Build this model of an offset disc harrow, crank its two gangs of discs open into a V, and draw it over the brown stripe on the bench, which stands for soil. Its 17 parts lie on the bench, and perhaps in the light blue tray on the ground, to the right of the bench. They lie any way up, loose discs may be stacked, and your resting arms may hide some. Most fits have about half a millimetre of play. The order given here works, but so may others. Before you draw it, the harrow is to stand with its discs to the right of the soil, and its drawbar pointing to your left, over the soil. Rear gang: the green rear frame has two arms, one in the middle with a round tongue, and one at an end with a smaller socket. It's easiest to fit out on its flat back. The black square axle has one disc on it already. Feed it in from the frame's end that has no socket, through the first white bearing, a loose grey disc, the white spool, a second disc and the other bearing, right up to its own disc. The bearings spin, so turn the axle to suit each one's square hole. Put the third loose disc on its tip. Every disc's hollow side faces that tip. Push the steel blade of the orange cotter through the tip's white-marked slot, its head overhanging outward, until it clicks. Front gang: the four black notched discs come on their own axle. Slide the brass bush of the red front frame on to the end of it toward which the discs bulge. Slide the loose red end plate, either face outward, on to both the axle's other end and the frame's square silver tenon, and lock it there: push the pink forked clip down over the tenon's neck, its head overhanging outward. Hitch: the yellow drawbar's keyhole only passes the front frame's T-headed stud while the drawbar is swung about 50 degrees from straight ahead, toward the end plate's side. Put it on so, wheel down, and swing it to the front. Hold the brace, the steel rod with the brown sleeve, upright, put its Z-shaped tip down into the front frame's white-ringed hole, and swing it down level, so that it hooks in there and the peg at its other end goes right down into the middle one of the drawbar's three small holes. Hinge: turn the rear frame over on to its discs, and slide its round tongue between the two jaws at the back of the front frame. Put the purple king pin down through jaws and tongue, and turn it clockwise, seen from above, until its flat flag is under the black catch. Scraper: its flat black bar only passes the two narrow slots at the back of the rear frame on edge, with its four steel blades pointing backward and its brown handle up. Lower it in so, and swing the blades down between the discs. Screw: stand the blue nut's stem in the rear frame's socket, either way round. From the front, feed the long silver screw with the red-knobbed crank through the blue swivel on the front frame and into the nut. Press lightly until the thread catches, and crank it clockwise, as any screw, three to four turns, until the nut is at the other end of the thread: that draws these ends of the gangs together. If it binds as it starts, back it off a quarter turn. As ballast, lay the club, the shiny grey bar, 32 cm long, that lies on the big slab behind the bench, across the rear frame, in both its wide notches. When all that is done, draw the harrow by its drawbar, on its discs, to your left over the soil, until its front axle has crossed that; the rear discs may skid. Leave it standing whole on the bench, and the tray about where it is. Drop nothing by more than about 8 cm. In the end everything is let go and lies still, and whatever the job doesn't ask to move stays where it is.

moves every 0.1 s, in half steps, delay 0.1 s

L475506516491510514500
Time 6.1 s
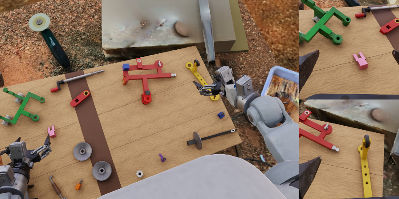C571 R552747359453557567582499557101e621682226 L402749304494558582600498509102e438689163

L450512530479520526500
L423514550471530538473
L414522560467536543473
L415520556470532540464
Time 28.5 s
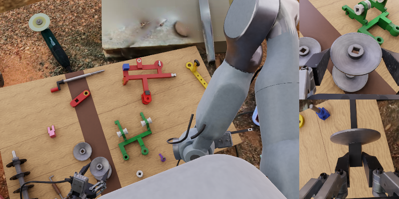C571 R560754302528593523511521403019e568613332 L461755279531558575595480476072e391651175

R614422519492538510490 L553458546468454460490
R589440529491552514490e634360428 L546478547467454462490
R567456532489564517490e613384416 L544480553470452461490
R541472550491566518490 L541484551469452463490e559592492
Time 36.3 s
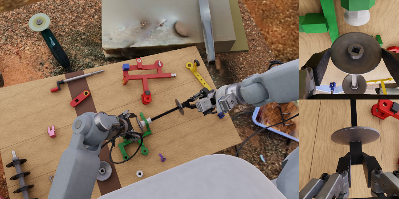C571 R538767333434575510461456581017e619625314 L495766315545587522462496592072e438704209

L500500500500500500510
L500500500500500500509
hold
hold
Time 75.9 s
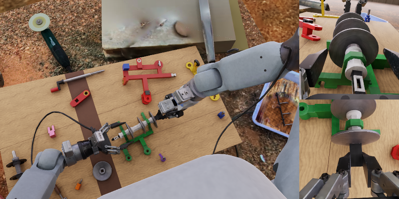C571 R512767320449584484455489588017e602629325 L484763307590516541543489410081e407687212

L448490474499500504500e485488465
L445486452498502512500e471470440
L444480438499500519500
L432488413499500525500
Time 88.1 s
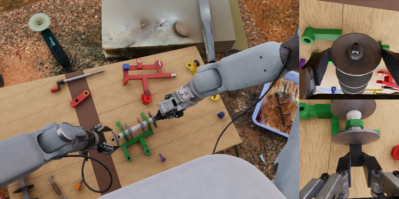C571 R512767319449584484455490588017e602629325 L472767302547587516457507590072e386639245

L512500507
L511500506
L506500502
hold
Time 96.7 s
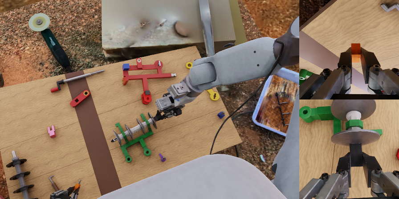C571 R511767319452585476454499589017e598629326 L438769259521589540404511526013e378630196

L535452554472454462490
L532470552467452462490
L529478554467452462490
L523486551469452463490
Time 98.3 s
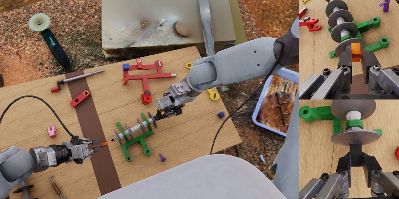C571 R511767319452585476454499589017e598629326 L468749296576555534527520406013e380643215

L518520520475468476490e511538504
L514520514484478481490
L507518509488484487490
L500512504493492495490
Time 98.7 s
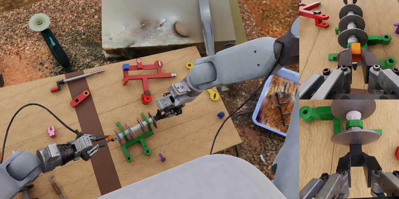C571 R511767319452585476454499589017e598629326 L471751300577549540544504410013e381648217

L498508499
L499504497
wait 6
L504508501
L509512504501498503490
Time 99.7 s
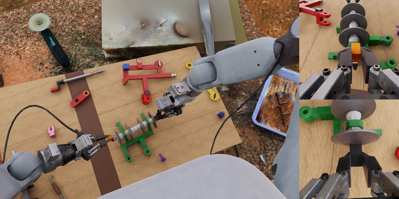C571 R511767319452585476454499589017e598629326 L471753301577549541546502411013e381649217

L511516504
L515514501502498501490
L509510499
L504510495
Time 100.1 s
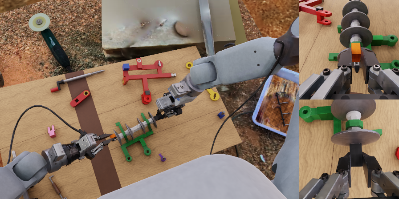C571 R511767319452585476454499589017e598629326 L473755302576549543548504412013e382651218

L501510496
L501514496
L500514496
L500514496
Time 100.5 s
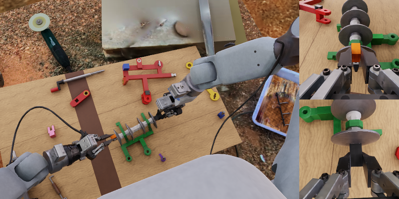C571 R512767319452585476454499589017e598629326 L473756302576549543548504412013e383652219

L500516496
L500516496
L500516496
L499506497
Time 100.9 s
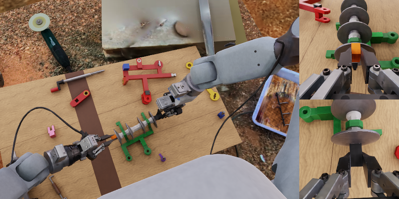C571 R512767319452585476454499589017e598628326 L473758302576549543547504412013e383652219

L499504497
L499504497
L499504497
L499504497
L499504497
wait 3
L499506497
L499512497
L499512497
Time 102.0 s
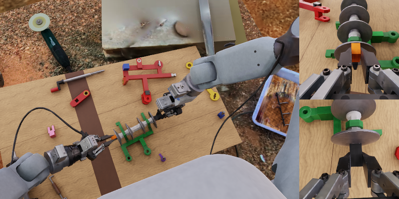C571 R511767319452585476454499589017e598628326 L473759302576549543547504412013e383653220

L499514497
L500516500
L500512500
L500508500
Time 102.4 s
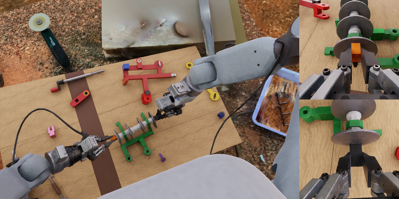C571 R511767319452585476454499589017e598628326 L473761301576549543547504412013e384654220

L500508500
L500506500
L500506500
L500508500
L500508500
L500506500
L500506500
L500508500
L500508500
L500506500
L500506500
L500508500
R500502500500500500514 L500508500499500502514
R500502500500500500510 L500506500499500502511
R500500500501500498509 L499506497499500502509
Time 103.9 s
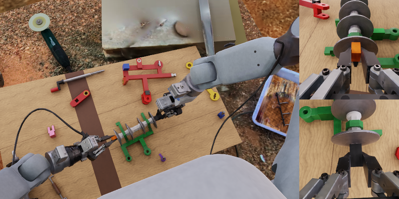C571 R511767319452585476454499589025e598629326 L473762301576549543547504412021e384654221

hold
hold
hold
hold
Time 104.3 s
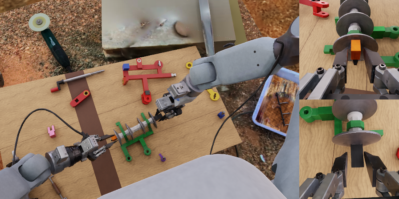C571 R511767319453585476454499589026e599628326 L473762301575550543547504412022e384654220

R508484507 L488488493
R515470510 L473480486
R523464513 L470466484501504503500
R524464509 L476456485502508505500
R517478506 L507442492508528520500
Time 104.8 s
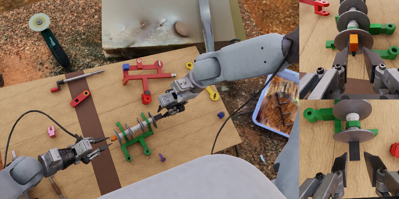C571 R515760321453585476454499589026e602624325 L467757298575551541545505411022e382649218

R507492503 L535436498511546534500
R505502498 L557444513516554538500
R504502500 L558470511517558540500e505498560
R504502500 L560486505516560542512e514508576
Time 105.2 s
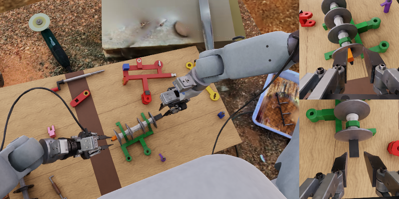C571 R515759321453585476454499589026e603623324 L474751296568571519506520402022e381643224

R504502500 L559486509516558542512
R504502500 L559486507514560542517
R504502500 L557490502512560541511
L553492501514558544516
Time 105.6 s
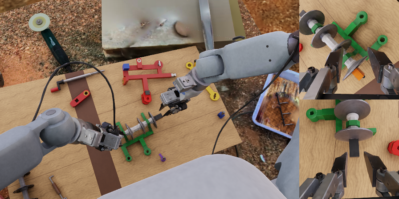C571 R515759321453585476454499589026e603623324 L482751296550587503464524410038e386644241

L553494501514560544511
L553504501512558541510e587498627
L546514502512556541505e601502619
L536540501509544533500
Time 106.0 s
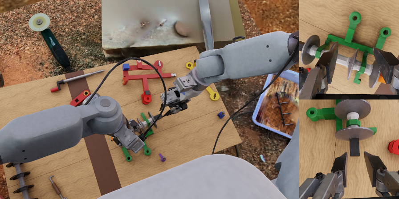C571 R515759321453585476454499589026e604623324 L493752296516599498421512440054e402643268

L526558503507532526500
L508558501504518518500
L508542496502512511500
L500522500502506507500e516522502
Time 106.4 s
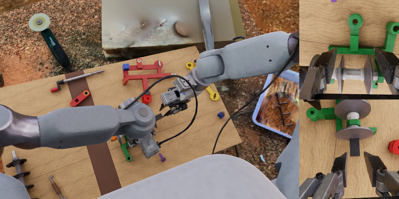C571 R515759321453585476454499589026e604623324 L497761297504600500411503454054e416646280

L500508500e504516495
hold
L500498504
hold
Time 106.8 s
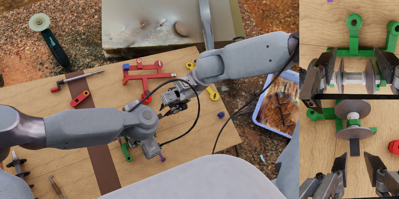C571 R515759321453585476454499589026e604623324 L497763297502600500411502455054e418648280

hold
L499518502500500500482
L499536502500500500482
L500532500500500500487
L501528498500500500490e504530489
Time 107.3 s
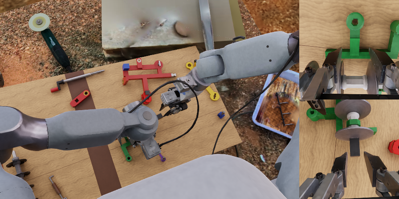C571 R516759321453585476454499589026e604623324 L496768297502600500411502455037e418651279

L502528501500500500493e503534486
L501526496497500501495
L499516502
L501512503
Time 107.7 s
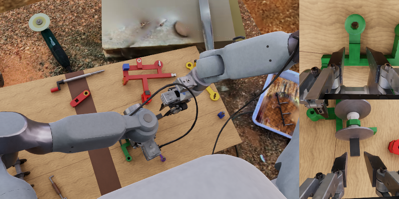C571 R516759321453585476454499589026e604623324 L497772297501600500411501455031e419656278

L500514500e499522487
L500516500e499524485
L501516498
L499510502
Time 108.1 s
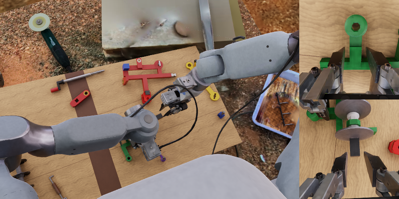C571 R516759321453585476454499589026e604623324 L496776297501600500410501456031e419659276

L501506503
L502506501
L504504501501500498469e497514490
L503502499501500498469e497512490
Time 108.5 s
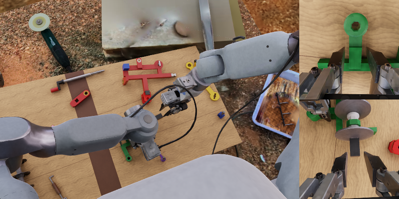C571 R516759321453585476454499589026e604623324 L497777297501600501410502456020e420660276

L501500498498498499480
L501500498500500500485
L501500498500500500485
L501500498500500500485
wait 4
R481478495496494505500 L499480497
R462456488492488510500 L497460497
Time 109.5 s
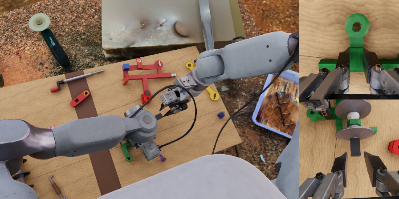C571 R515759320453584474453501588026e603622325 L496776296501600500411501455016e418660274

R433426490489482517500 L487446500503502499490
R421410488488478521500 L481446499505504498490
R415404487487476523500 L459434483507506498490
R414404485485476522500e472506513 L448418474511508500490
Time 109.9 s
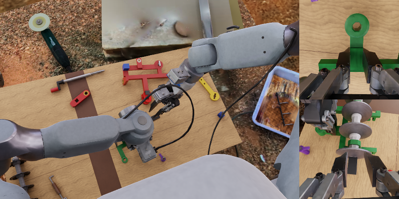C571 R502742316448574458440502580026e599621326 L491766294502600502410503457016e410653271

R418410486486476520500e472512513 L435406469515512499490
R421414488488478521500 L433400467518518496490
R435428491490482515500 L427406477530530494490
R447442493491486514500 L427410490543540495490
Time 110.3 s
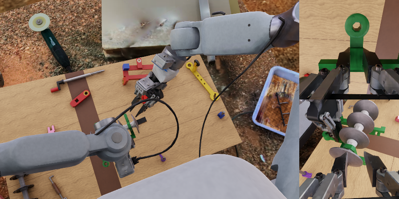C571 R488726312447563443428501569026e593622329 L476748290505598517405510470016e393640256

R455452494493488512500 L434426494545542493490
R462460494495490509500 L445440499545542493490e429444324
R475476497498494506500 L449454506547542494490e451458311
R489490500e500508500 L449462511547540494490
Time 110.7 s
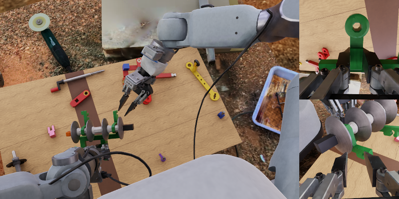C571 R481718311447557437423500564026e588622331 L464736292519586547402518507016e379627225

R497496501e507508498 L448468515544540495490
R498496499 L442472519546538496490
R496498499 L444478530546538496490
L449484539546538496490
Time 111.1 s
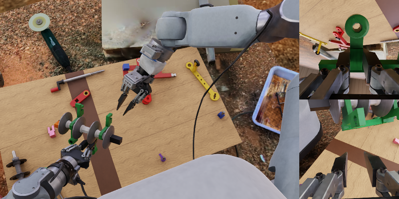C571 R481718311447557437423499564026e588623331 L456729296541565564411515543016e377623200

R496498499 L482502559544534497490
R496496499 L510526570537528499490
R496496499 L537536561523522500490
R498498499 L533536555513510500490e505546585
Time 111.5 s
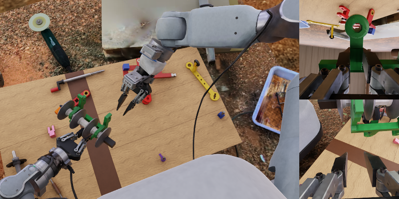C571 R481718311447557437423499564026e588623331 L458730306556547568421504562016e377625208

L531522544509506499490e506542551
L525510535509504499490
L511502523506502500490
L503496514
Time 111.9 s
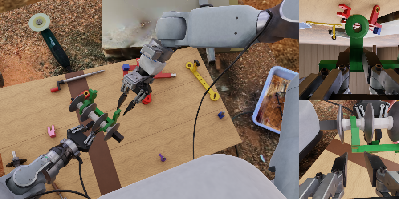C571 R481718311447557437423499564026e588623331 L464736313559544568424501565016e378632219

L498492510
L501490509
L501490509
L501490509
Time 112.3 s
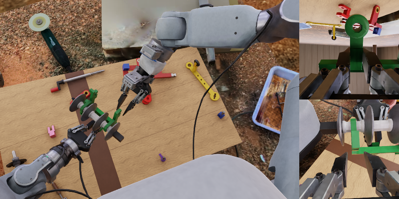C571 R481718311447557437423499564026e588623331 L463736313559544568424501565016e378633220

L501490509
L502492507
L500494504
L500496504
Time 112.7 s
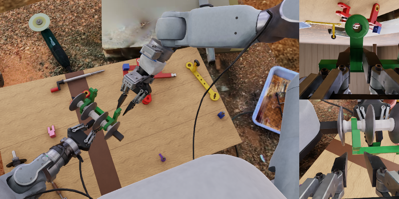C571 R480718311447557437423499564026e588623331 L463735314559543568424500565016e378633220

L501498503
L501498503
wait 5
R489510489500500500494
R480520480498500499494
R482524474498500499495
R488522481
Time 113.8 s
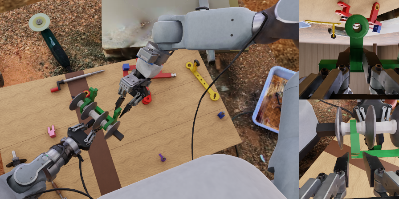C571 R477720308447556437423499564021e586624331 L463735314559543568424500565016e378633220

R491516484
R493514485
R496514488
R498514489
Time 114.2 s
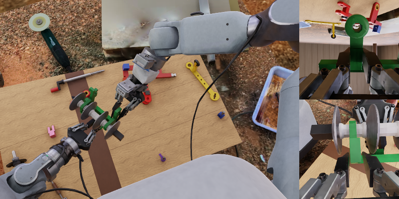C571 R475722305446556437423498564021e584626332 L463735314559543568424500565016e378633220

R496514488
R497512490
R500510494
R500508494
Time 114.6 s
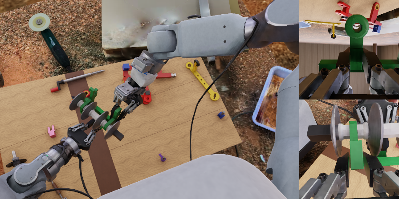C571 R474724304446556437423498564021e583627332 L463735314559543568424500565016e378633220

R501508496499500497479
R503506497499498497479
R504506500499500497488
R504504501498500499491
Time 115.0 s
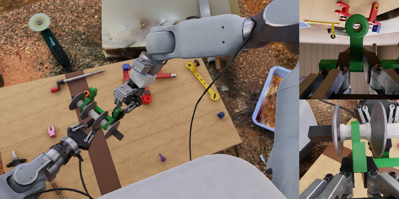C571 R473724303447556437423499563010e582627332 L463735314559543569424500565016e378633220

R504504501500500500491
R504504501501502498491
R502504501
R502504501
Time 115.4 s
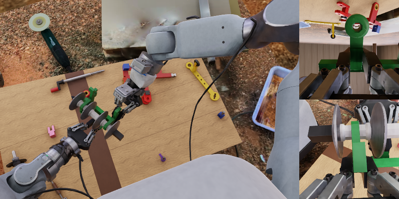C571 R474724303447556437423499564010e582627332 L463735314559543568424500565016e378633220

R504504501
R504504501
R504504501
R501504503
R501504503
R502504501
R501504503
R501504503
R501504503
R501504503
R503504503
R501504503 L500498500500500500514
R501504503 L500498500500500500511
R501502503 L500500500500500500509
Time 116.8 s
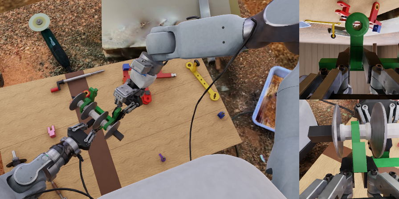C571 R474726303448557437423500564010e582627332 L465733314560542568425500566025e378633220

R496492499 L492508499
R496492499 L492510499
R496492499 L492510499
R497494501 L492510499
R497494501 L478500483
R497494501 L465492468
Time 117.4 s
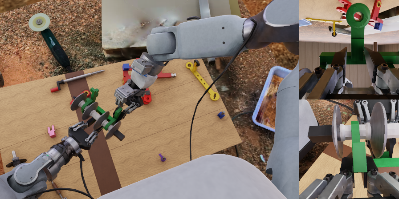C571 R474726303448557437423500564010e582627332 L464733313560541568425500566026e378631218

R496494500 L458488459
R496494500 L460486457496496500500
R517506506512484509491 L451510448482478502500
R537516514526468516491 L442534438471462502500
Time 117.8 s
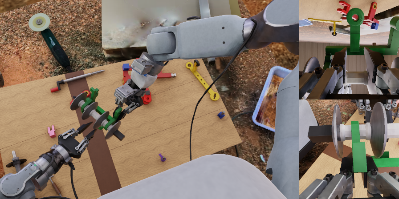C571 R475726303448558437422498562010e582627332 L456730306557544569422502563026e377628207

R546524519530464516491 L441548424461452501505e511488414
R546524519530464516491 L436556419455446500505e512490423
R544522519530464516491 L437556417455444500511
R545522517530464516491e531516490 L439556417457444501508
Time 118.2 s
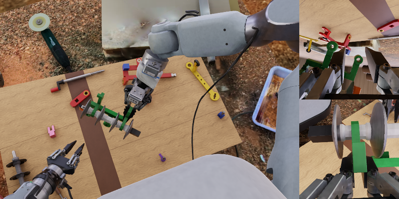C571 R486732308459568439409475533010e584626331 L441742290527567569404515523032e379625192

R544522514530464518491e539524487 L438556415456444503513
R541520511527464519491 L439558413454444502509
R540518508527464519491 L440556416457446501513
R540518508528464517491 L441554423459450502509
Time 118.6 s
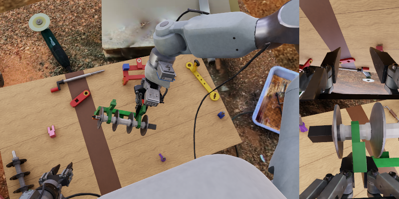C571 R495737313467577445408460499010e590626330 L427753273501586551404514477046e379625191

R542520507528464517491 L446548433463456501509
R540520508528464517491e474410512 L448542444469462503505
R546520509528462517491 L451534454475466504500
R558522515531460514491 L457530460478472502500e500516511
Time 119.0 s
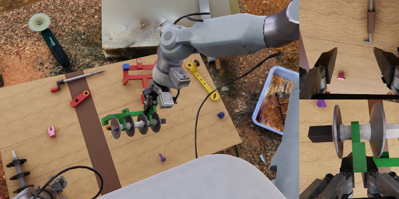C571 R503742317470584455419453465010e593621329 L419761260489595528415506447055e378627196

R555524508529464515491 L470520476487484501500e501512503
R544522503528464517491e533486487 L486510493495496502500
R537520505527464519491e524476488 L494504493
R546522509529464515491 L494504493
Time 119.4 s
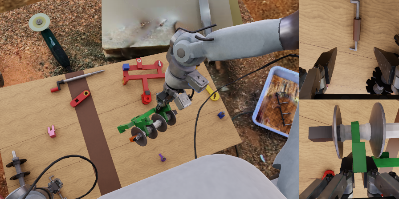C571 R513747321471590467438456435010e599617326 L416763258487597522419502442055e378628197

R548524509529466515491 L494504493
R545522506528464517491 L494504493
R545522506528464517491e525480484 L494504493
R545522506528464517491e523480485 L494504493
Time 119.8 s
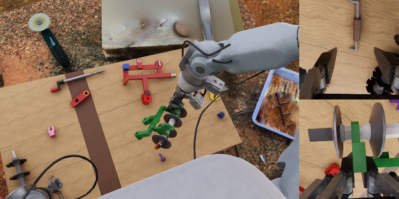C571 R522752325467592480463468413010e607615322 L416763258487597522419502442055e378628197

R548524507529464515491 L494504493
R548526507529466515491 L498502495
R547524507528464517491
R546524509528464517491
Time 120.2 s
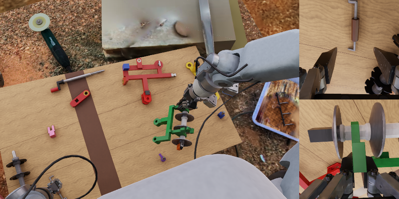C571 R530756328460591491492487401010e612613318 L415763258486597521419501442055e378628197

R541528509523472513491
R535534509518478509491
R520536503509488505491
R511536500
